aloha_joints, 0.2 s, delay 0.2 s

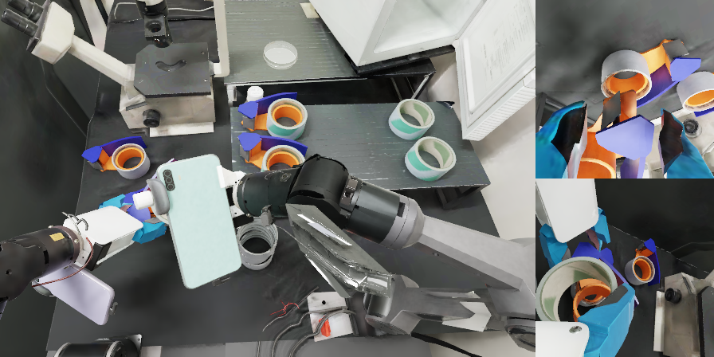R joints 59 73 -67 7 39 82, 228 94 228, 39 66 -64, 82 6 57, 94. L joints -3 50 -46 -10 60 -10, 251 174 130, 49 -25 -83, 59 80 11, 57. Camera -3 5 714, 45 -14 -88, -18 -98 7
[-0.059, 0.866, -0.794, -0.170, 1.051, -0.173, 0.42, 1.038, 1.282, -1.166, 0.125, 0.678, 1.428, 0.69]

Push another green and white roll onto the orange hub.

[-0.059, 0.866, -0.794, -0.170, 1.051, -0.173, 0.18, 1.026, 1.298, -1.097, 0.199, 0.565, 1.292, 0.45]
